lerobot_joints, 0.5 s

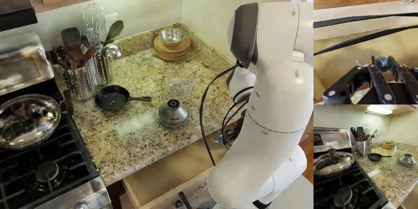R joints -3 6 -38 -162 67 152 -101, 258 -200 -29, 25 26 -93, 4 96 27, 28. Camera -168 362 859, 61 -32 -72, -47 -88 0
{"j1.pos": -2.9, "j2.pos": 6.0, "j3.pos": -38.2, "j4.pos": -161.6, "j5.pos": 66.7, "j6.pos": 152.5, "j7.pos": -101.0, "grip.pos": 32}

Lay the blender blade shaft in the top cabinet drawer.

{"j1.pos": -10.7, "j2.pos": 23.5, "j3.pos": -31.5, "j4.pos": -153.5, "j5.pos": 99.0, "j6.pos": 139.7, "j7.pos": -135.9, "grip.pos": 0}
